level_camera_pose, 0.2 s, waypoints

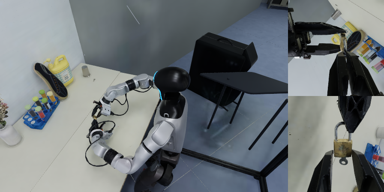R -279 817 679, -60 71 -37, -72 -68 -14, 23. L -275 809 635, -33 16 93, -61 72 -34, 3. Camera 938, 0 70 72, 100 0 0
R430704420440571463428432486023 L431702409467516593439572466003

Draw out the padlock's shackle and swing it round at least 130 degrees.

R430704420440571463428432486000 L432702408467516593440573467000
